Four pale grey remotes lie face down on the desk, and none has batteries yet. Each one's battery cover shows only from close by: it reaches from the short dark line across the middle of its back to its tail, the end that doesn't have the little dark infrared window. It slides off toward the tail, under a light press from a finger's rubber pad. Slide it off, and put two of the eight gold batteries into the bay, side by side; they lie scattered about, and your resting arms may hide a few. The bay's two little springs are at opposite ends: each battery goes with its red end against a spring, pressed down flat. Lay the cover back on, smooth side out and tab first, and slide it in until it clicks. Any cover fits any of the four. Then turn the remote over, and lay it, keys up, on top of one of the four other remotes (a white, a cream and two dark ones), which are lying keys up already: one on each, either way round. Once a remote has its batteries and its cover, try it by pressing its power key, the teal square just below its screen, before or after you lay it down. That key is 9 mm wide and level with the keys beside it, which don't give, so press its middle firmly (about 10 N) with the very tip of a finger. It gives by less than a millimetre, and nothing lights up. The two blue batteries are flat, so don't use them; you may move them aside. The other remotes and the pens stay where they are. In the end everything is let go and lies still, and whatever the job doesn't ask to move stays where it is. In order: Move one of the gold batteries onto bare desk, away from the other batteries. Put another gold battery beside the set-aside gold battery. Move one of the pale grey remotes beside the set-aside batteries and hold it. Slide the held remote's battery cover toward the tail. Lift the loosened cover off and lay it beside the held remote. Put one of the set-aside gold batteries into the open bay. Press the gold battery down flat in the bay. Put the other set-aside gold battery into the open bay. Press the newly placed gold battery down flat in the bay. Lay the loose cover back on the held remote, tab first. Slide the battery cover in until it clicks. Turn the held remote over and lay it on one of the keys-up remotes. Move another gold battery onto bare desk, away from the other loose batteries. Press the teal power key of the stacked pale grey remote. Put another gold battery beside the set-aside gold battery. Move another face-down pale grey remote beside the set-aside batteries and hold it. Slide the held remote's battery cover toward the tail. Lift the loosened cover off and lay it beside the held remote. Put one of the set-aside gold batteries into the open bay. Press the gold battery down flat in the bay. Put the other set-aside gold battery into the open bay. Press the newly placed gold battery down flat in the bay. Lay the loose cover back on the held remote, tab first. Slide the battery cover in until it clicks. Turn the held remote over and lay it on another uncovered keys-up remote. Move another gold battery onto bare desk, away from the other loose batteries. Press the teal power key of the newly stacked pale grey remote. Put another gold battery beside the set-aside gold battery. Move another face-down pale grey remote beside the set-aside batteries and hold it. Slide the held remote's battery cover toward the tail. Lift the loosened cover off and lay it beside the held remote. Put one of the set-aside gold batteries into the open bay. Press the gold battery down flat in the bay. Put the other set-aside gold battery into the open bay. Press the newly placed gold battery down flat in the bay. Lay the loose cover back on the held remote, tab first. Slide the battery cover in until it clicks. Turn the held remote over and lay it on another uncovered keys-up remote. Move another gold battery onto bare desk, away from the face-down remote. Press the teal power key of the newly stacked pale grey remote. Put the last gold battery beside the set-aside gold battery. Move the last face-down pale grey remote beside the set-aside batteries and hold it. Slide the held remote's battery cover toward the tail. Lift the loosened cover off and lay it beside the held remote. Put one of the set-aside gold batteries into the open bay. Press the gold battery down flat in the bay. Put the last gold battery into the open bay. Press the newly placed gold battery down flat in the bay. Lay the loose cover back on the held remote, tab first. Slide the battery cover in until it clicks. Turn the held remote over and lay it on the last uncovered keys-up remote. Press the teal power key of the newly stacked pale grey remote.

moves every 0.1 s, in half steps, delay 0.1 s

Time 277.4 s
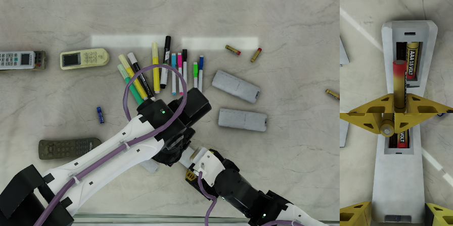C579 R514710262442567547563500578044 L502702269513599489563501578009

L498532501
L495532497
L491532496
L490530494
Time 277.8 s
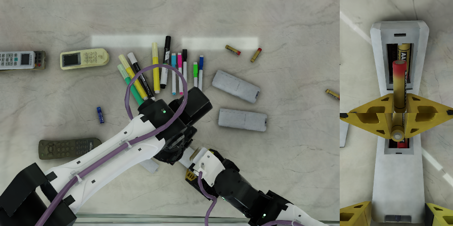C579 R514710262442567547563500578044 L503703270514598490563499578009

L490528494
L490528492497500505500
L490528492497500505500
L490524494
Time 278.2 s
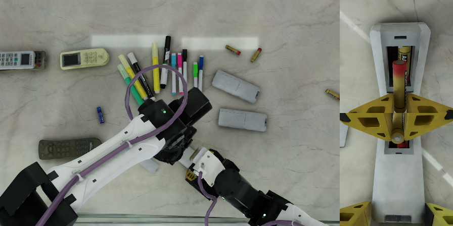C579 R514710262442567547563500578044 L503704270514598490563499578009

L495514497
L498504501
hold
hold
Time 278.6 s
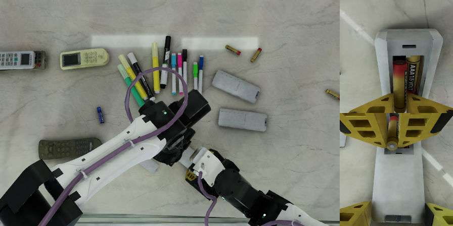C579 R514710262442567547563500578044 L502706269513599489563501578009

hold
L498502501498500501508
L498502501498500501508
L498500501500500500506
L497500497
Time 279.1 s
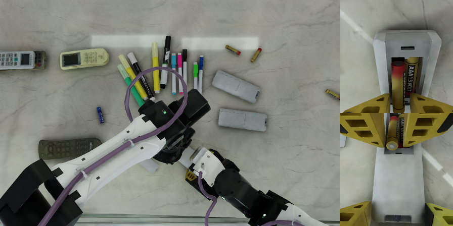C579 R514710262442567547563500578044 L502706270513598489563501578016

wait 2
L502470499502502499500
L503438503503502497500
L505426503503502495500
L505414505505504495500
L504426509513520488500
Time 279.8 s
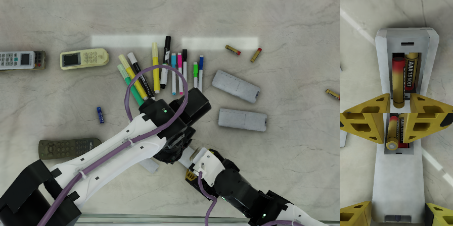C579 R514710262442567547563500578044 L502704270512599488563501578016

L503438510521536484500
L505446513530566474500
L510454516539590467500
L520458507539612453500
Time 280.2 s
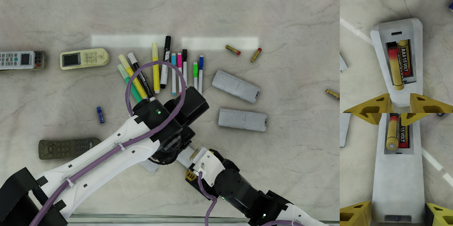C579 R514710262442567547563500578044 L501700270516598491576494565016

L532454496537626443500
L538464486527634435500
L545474482520638433500
L544468487514632436500
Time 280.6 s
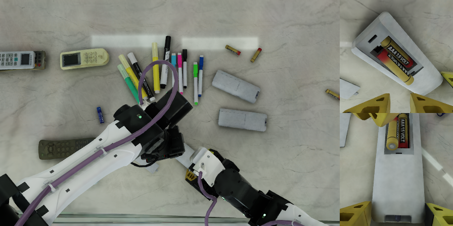C579 R514710262442567547563500578044 L500700268526596489595476521016

L540464488510626444500
L529484484506604459500
L515498478503584472500
L512502482505556480500
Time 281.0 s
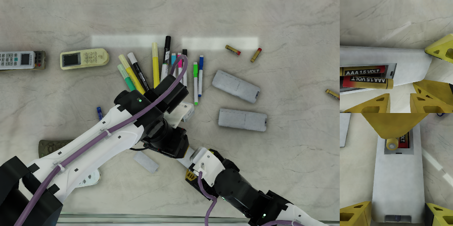C579 R514710262442567547563500578044 L504700268537589473583455466016

L522496498510536483500
L529482507510520483500
L529476507509512485500
L527476509507508486500
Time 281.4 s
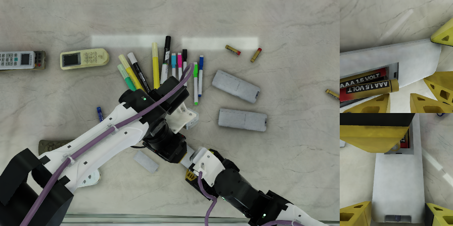C579 R514710262442567547563500578044 L502704266534588467572453449016

L527476509505506486500
L527476509505506486500
L529476507505506488500
L525478508503504489500
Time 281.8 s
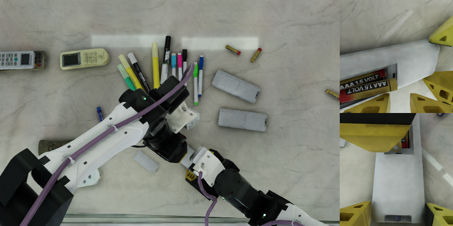C579 R514710262442567547563500578044 L503704266534588467571453447016

L517484504502502491500
L510490499
L506496498
L506496498
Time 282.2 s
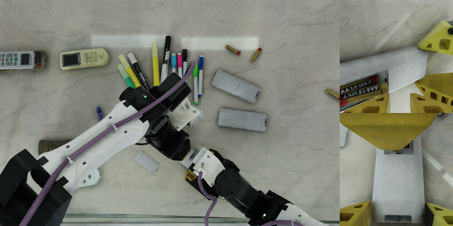C579 R514710262442567547563500578044 L505702267537587468568451446016

L504496501
L502498501
L502498501
hold
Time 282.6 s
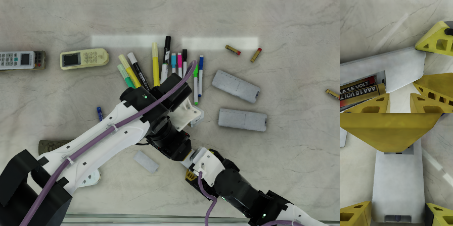C579 R514710262442567547563500578044 L506702267538587468568450446016

hold
L500502500502500501484
L498506501502500501484
L498514501503500503500
L496524499504500507500
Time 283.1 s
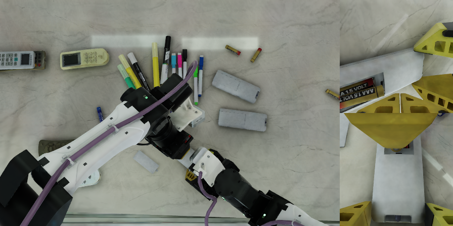C579 R514710262442567547563500578044 L506701267538587469567450445000

L491536498507500511500
L485548498508500514500
L473558501509498520500
L461568502510496524500
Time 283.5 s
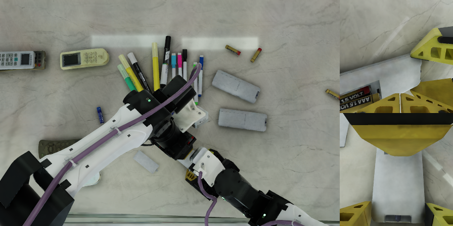C579 R514710262442567547563500578044 L508702267538588471566452442000

L453564508511496526500
L448558514511494528500
L438556522512494530500
L425558530512496532500
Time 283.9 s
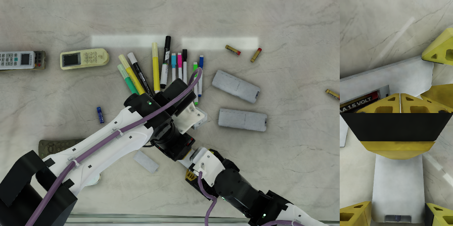C579 R514710262442567547563500578044 L507705268537589473567455441000

L421558531515496533500
L414560537515496535500
L414560535516494537500
L419558529513494536500
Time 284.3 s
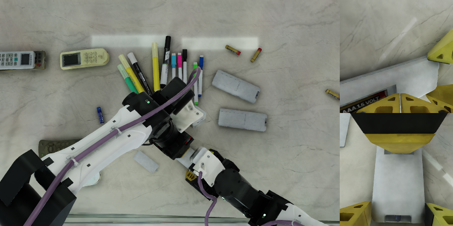C579 R514710262442567547563500578044 L506705269536590475566456439000

L422558526511494536500
L422558526511494536500
L422558526511492536500
L423558528513492536500
